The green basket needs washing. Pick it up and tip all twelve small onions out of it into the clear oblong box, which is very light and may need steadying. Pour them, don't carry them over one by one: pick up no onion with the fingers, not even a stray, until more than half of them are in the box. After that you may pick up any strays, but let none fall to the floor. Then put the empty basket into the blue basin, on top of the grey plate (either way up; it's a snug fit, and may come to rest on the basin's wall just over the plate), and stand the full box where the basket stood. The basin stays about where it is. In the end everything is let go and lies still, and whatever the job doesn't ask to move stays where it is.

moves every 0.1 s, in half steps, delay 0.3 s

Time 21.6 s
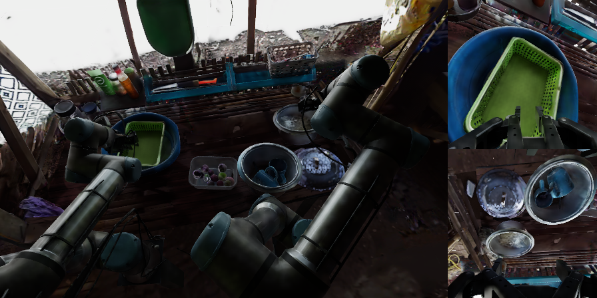C557 R578659393496589545400500491088 L408712392514590542586468540027

L712554400488424481500
L716568402490420479500
L722578401492418477500
L726590403494418476500
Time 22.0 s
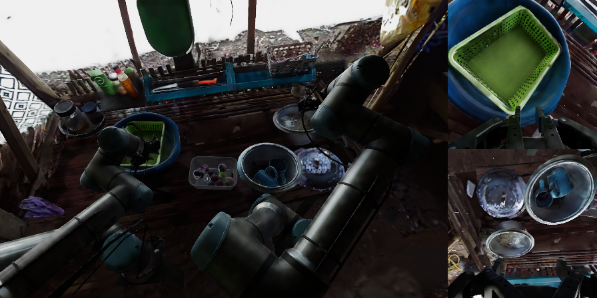C557 R578659393496589545400500491088 L431713381508592539569466565027

L728600403494416474500
L718604408496420476500
L707604411498424476500
L668588426500440480500
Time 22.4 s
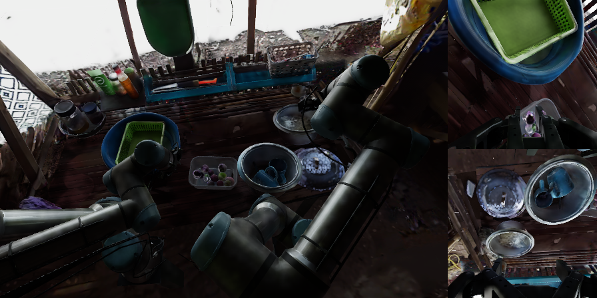C557 R578659393496589545400500491088 L454721371505593537544465582027

L625568442501454486500
L579544463501472490500
L546524480499484494500
L525512490500492496500
